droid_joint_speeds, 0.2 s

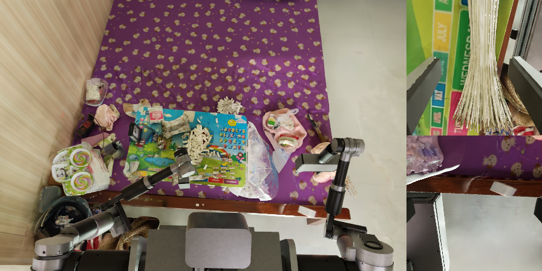R joints 120 -73 -84 -105 17 137 -2, 385 -422 119, -2 0 -100, 1 -100 0, 82. L joints -108 -94 152 -103 -15 114 18, 380 106 36, 1 0 -100, -100 -9 -1, 44. Camera 20 29 1293, 41 0 -91, 2 -100 1

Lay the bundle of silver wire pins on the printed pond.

[0.00, 0.00, 0.00, 0.00, 0.00, 0.00, 0.00, 0.01, 0.13, -0.07, -0.09, 0.07, 0.16, -0.02, 0.14, 0.49]
